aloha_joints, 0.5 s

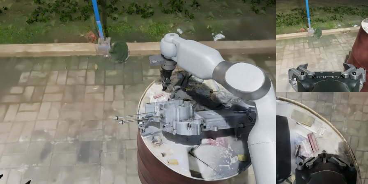R joints -146 -80 79 42 44 -24 -72, 653 -169 11, 0 0 -100, 100 -7 0, 9. L joints 142 -52 -112 -121 -53 35 51, 303 463 140, 74 -31 -59, -38 -93 2, 102. Camera 82 87 834, 57 -12 -81, -20 -98 0
[2.486, -0.908, -1.959, -2.106, -0.921, 0.607, 0.897, 1.00, -2.548, -1.389, 1.375, 0.742, 0.762, -0.413, -1.261, 0.09]

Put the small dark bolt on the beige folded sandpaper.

[2.486, -0.908, -1.959, -2.106, -0.921, 0.607, 0.897, 1.00, -2.430, -1.322, 1.369, 0.802, 0.748, -0.380, -1.326, 0.00]
